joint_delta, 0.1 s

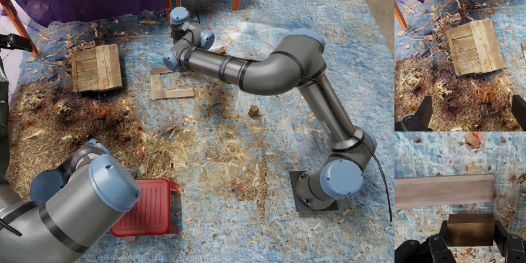R joints -41 -143 -59 -68 90 42, 631 43 57, 0 -1 -100, 10 -100 1, 53. L joints -45 -53 -110 -84 70 41, 376 527 474, 49 1 -87, -2 -100 -2, 88. Camera -162 7 1031, 41 -2 -91, -4 -100 0

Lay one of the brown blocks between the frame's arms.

R501495498507499502460
